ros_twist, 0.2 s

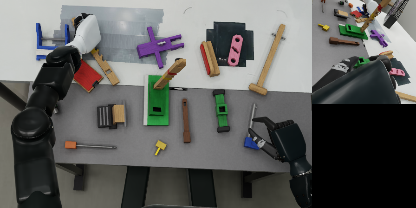R 356 -220 129, 48 81 -35, 83 -29 47, 20, tips -12 75 196, -5 114 194, -15 81 136, -37 91 130, -58 103 126. L 665 271 6, 40 30 -87, 59 -81 0, 23, tips 18 61 194, 27 137 187, 33 95 136, 54 101 128, 77 112 122. Camera 129 26 1140, 26 1 -96, 3 -100 0

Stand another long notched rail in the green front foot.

right_twist: {linear: {x: 0.000, y: 0.000, z: 0.000}, angular: {x: 0.00, y: 0.00, z: 0.00}}
right_gripper: {position: 0.026}
right_thumb: {thumb_x: 0.000, thumb_y: 0.000, thumb_z: 0.000}
right_index: {index_x: 0.000, index_y: 0.000, index_z: 0.000}
right_middle: {middle_x: 0.000, middle_y: 0.000, middle_z: 0.000}
right_ring: {ring_x: 0.000, ring_y: 0.000, ring_z: 0.000}
right_little: {little_x: 0.000, little_y: 0.000, little_z: 0.000}
left_twist: {linear: {x: 0.001, y: 0.001, z: 0.022}, angular: {x: -0.01, y: -0.02, z: 0.00}}
left_gripper: {position: 0.000}
left_thumb: {thumb_x: 0.000, thumb_y: 0.000, thumb_z: 0.000}
left_index: {index_x: 0.000, index_y: 0.000, index_z: 0.000}
left_middle: {middle_x: 0.000, middle_y: 0.000, middle_z: 0.000}
left_ring: {ring_x: 0.000, ring_y: 0.000, ring_z: 0.000}
left_little: {little_x: 0.000, little_y: 0.000, little_z: 0.000}
